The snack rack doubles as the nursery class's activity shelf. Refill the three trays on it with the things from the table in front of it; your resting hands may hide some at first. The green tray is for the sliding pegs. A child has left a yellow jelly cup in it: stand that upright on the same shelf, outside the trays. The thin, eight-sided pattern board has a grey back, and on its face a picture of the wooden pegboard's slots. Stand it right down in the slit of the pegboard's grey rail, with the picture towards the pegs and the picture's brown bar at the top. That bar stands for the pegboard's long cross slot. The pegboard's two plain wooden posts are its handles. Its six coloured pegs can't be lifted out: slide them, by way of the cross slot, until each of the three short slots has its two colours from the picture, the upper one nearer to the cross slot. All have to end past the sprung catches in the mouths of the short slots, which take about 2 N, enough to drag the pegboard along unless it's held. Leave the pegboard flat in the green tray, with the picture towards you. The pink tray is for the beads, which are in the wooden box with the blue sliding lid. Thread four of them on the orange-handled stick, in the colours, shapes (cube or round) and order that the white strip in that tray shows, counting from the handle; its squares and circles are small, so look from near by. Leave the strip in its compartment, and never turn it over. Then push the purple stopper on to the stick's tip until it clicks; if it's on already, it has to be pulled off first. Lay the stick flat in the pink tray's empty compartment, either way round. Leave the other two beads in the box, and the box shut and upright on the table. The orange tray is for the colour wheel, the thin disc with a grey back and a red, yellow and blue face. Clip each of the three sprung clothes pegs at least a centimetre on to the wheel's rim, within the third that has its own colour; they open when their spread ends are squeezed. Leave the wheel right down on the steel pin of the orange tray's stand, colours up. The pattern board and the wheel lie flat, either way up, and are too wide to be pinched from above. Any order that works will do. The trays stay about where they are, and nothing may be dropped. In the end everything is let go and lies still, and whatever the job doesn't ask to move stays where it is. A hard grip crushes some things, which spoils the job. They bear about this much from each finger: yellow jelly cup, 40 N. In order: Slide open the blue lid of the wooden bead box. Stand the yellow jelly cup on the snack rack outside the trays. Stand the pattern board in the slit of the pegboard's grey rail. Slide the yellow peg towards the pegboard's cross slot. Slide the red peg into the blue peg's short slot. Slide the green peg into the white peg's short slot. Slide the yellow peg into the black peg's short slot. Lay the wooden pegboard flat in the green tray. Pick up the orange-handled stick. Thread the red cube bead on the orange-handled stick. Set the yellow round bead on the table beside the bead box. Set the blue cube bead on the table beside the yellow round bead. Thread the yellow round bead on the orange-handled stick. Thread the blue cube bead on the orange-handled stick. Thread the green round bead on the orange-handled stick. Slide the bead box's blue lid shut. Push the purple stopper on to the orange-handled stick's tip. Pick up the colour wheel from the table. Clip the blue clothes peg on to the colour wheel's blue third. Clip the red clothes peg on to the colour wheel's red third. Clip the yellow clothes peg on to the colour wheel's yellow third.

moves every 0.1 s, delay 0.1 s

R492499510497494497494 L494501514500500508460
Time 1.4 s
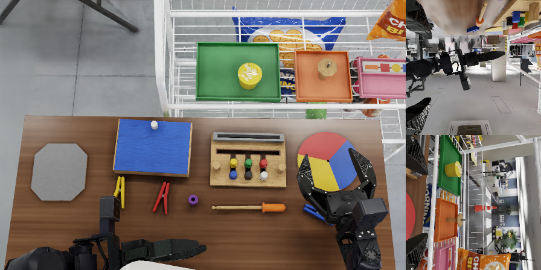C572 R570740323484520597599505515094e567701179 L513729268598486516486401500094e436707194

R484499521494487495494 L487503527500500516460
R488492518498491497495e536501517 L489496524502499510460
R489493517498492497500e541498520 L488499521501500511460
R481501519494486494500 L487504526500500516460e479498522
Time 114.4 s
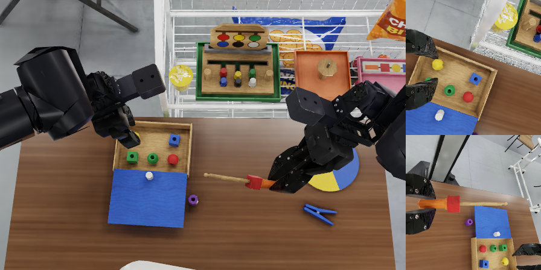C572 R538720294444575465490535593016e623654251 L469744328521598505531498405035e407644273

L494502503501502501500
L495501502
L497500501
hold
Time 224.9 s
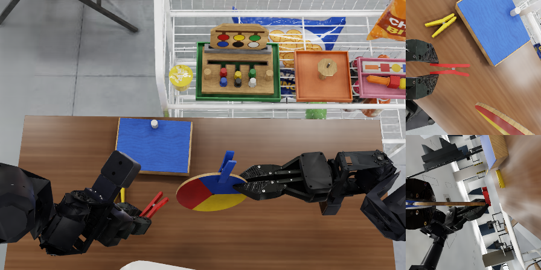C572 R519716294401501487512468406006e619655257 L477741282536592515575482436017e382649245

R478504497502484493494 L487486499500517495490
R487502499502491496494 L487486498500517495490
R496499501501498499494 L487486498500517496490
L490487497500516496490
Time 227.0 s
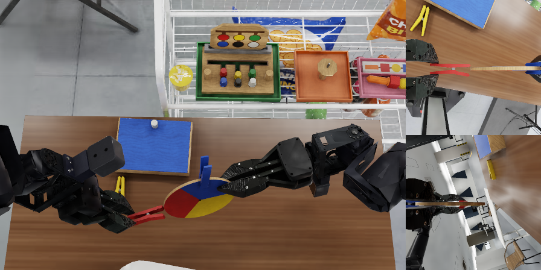C572 R512718293405509471525469408006e613653264 L474728279550585486525470408017e381644244

L516497507
L511498505
L504499502
L500499501500499500530
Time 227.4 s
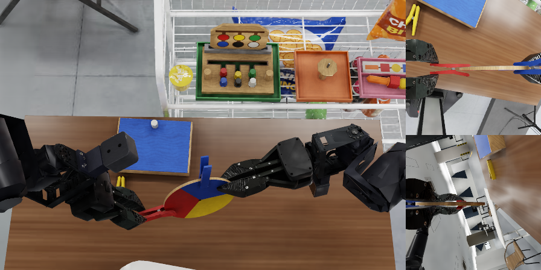C572 R512717293405509471525469408006e613653264 L479728280550585486525470408017e384644249

L500499501500500500530
L500500501500500500525
L500500501500500500511
hold
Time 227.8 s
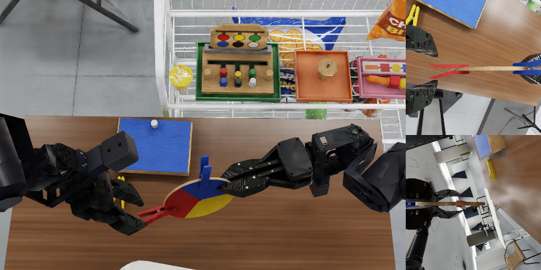C572 R512717293405509471525469408006e613653264 L479727281550585486525470408044e384644249

hold
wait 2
L486496503500497501500
L472492505500495502500
L473492506500495502500
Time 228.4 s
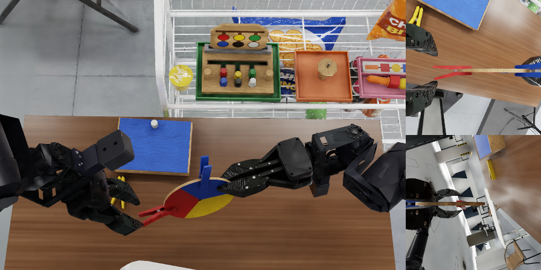C572 R512717293405509471525469408006e613653264 L475727281550586486527470409045e383644248

L480501517499490505500
L483509527498485507500
L492506519499491504500
L492507518499490504500
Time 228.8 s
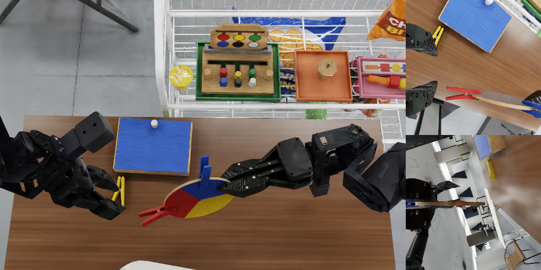C572 R512717293405509471525469408006e613653264 L467727289545589492542471414045e382642247

L488512525498485507500
L492508517498491504500
L495508514498491504500
L489512522498485507500
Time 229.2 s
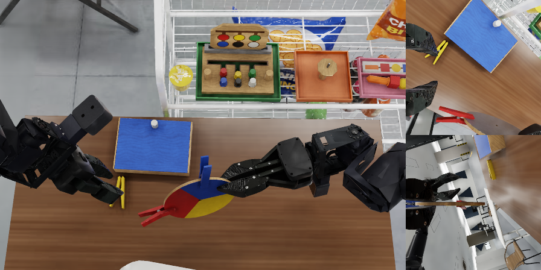C572 R512717293405509471525469408006e613653264 L464731297539592498558473423045e385644251

L490513520498483507500
L491514515498483508500
L493515507497483508500
L495514502497483507500
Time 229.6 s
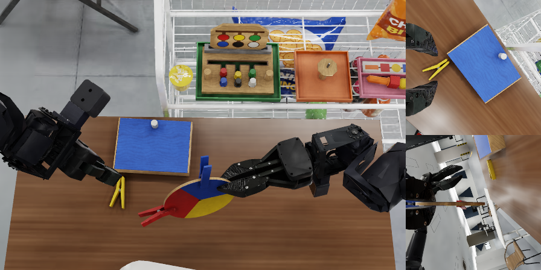C572 R512717293405509471525469408006e613653264 L459736305528596505578480440045e388646255

L497514492498483507500
L499514486498483508500
L500514478497485507500
L501512478498488506500
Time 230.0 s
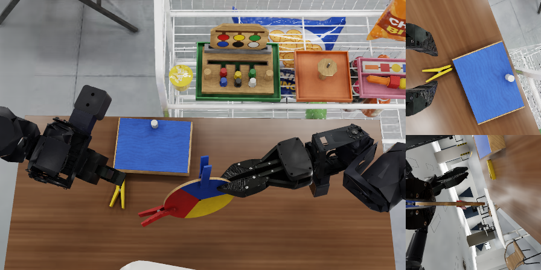C572 R512717293405509471525469408006e613653264 L458741303515599509592489463045e388648255

L501509480498490505500e497512491
L501505488499494502500e498509493
L501505491499495501500
L499504492500494503500
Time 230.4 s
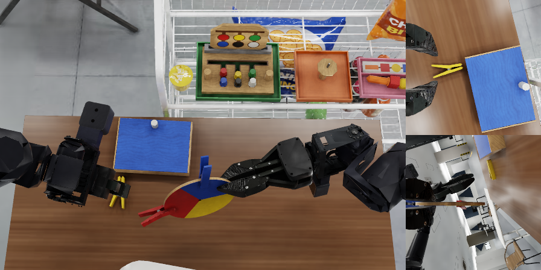C572 R512717293405509471525469408006e613653264 L459744297508599509597494475045e387652252

L500504490499495503500
L501504490499496502500
L501504492500496502500
L500505491499496502500
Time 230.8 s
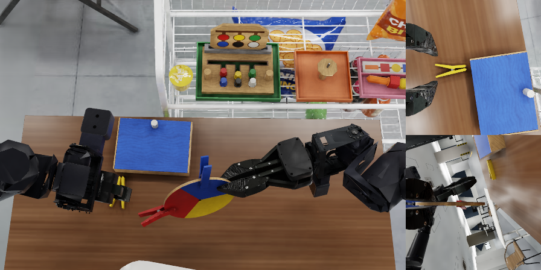C572 R512717293405509471525469408006e613653264 L459745295504600509598498482045e387653251

L499505491499496502500
L500503494
L500501497
hold
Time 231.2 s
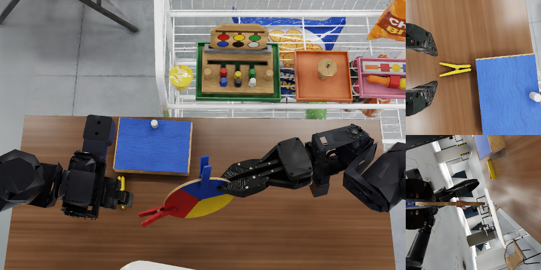C572 R512717293405509471525469408006e613653264 L459747292501600509599500486045e387654251

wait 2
L500511499
L502521500
L502531498
L501535498
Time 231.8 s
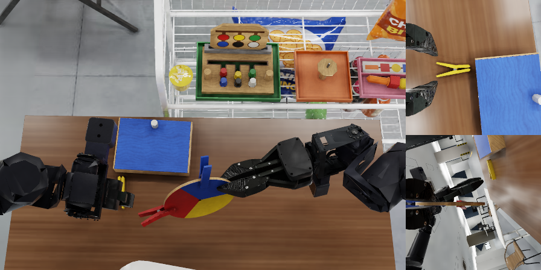C572 R512717293405509471525469408006e613653264 L459752293501600509599500486045e388656251

L500524497
L500510498
L501504500
L501503500500499500460
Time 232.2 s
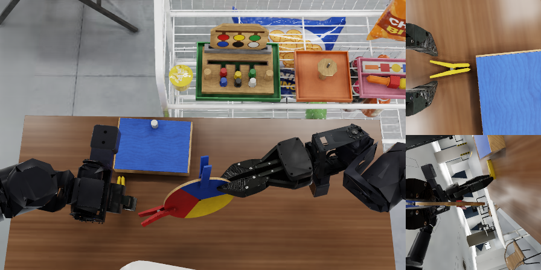C572 R512718293405509471525469408006e613653264 L459760292501600509599500486045e390659252

L501501500500499500460
L500500500500500500464
L500501499500500500482
L500501499500500500484
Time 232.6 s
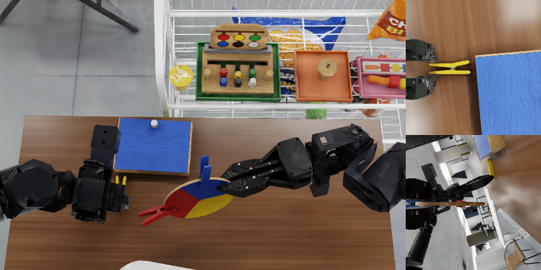C572 R512718293405509471525469408006e613653264 L459760292501600509599500487017e390659252

L500501499500500500484
L500501499500500500484
R501503514500506499494 L501486498501500498490
R502505527499513498494 L503471497501500496490
R503504524499512499494 L501470502502499497490
R502504524499512499494 L504477500505498492490
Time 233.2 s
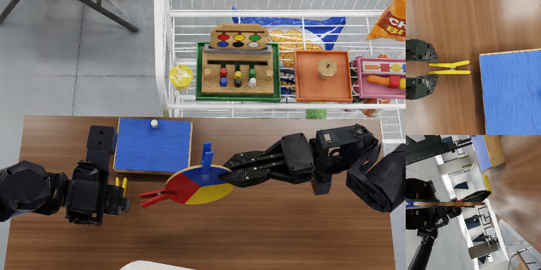C572 R513719300402511482514468406006e614653263 L460754291504599509599497487017e387657249

R502505532499516499494 L508480494506498486490
R502503521499511499494 L502488495504498491490
R501503520497511500494 L502491496505497491490
R501504530496516500494 L509488493506497486490
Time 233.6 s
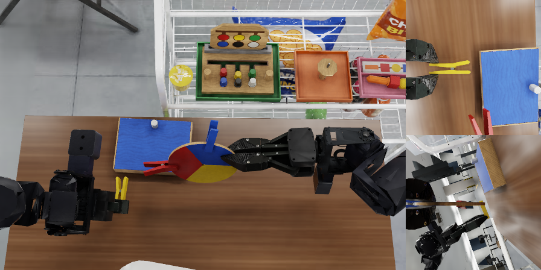C572 R514721311401512500496466406006e616654262 L463747289520597516598482489017e381653240

R500504527493516503494 L506488490506497485490
R497502520490514506494 L506488491507497484490
R493501511487510508494 L506489490507497484490
R491498504486507510494 L506491489506497485490
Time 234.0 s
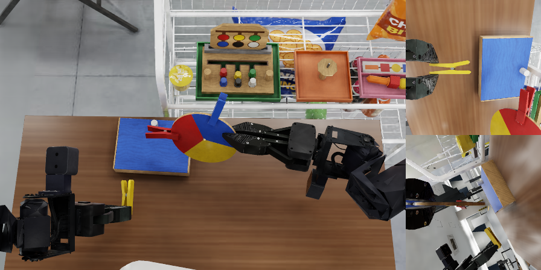C572 R515722322403508521478454414006e616656260 L468742286542587526591459489017e375648227

R490498498486505511494e498515495 L509491488506497485490
R490498495485503512494e498515494 L510490488506498484490
R490497493485502513494 L513490487505498484490
R490496492486501512494 L514491488505498484490
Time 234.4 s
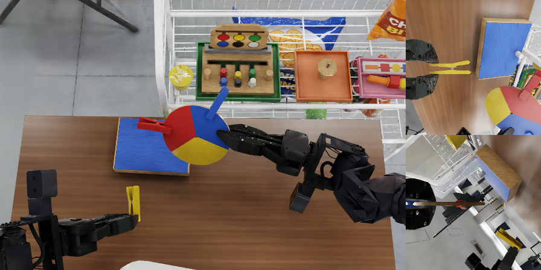C572 R512721322404497528482434427006e615661259 L473737281561571534578439487017e373644217

R490496489486500512494 L520490487504499484490
R490495489486500513494 L521491488504498484490
R489496488486500513494 L527489489504499483490
R489497488486499513494 L531491486503500484490
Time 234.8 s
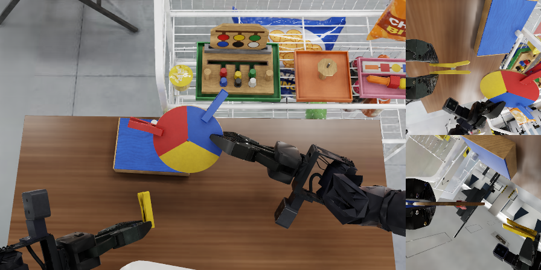C572 R509719318406484531495418443006e613665258 L482731277576551541561422484017e373645215

R493498492492499508494 L519495492502500491490
R494499494493500507494 L520496492502501491490
R495497494491500509494 L525491495503501488490
R493498491491499508494 L526493492502501489490
